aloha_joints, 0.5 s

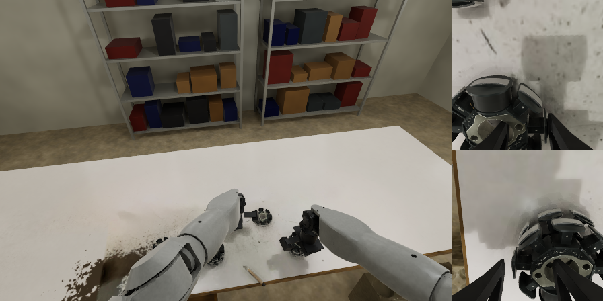R joints -35 -35 63 69 32 -15 66, 571 -220 48, 0 0 -100, 96 26 0, 45. L joints 46 3 -62 -28 -32 22 53, 693 48 21, 13 2 -99, -99 0 -13, 35. Torso joints -65. Base. Camera 157 55 912, 76 2 -65, 0 -100 -3
[0.805, 0.056, -1.078, -0.485, -0.557, 0.381, 0.920, 0.39, -0.616, -0.613, 1.098, 1.207, 0.561, -0.254, 1.160, 0.50, -0.065, 0.000, 0.000, 0.000]

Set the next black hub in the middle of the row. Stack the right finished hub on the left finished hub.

[0.818, 0.029, -1.073, -0.432, -0.555, 0.358, 0.897, 0.54, -0.593, -0.645, 1.021, 1.364, 0.511, -0.429, 1.183, 0.52, -0.065, 0.000, 0.000, 0.000]
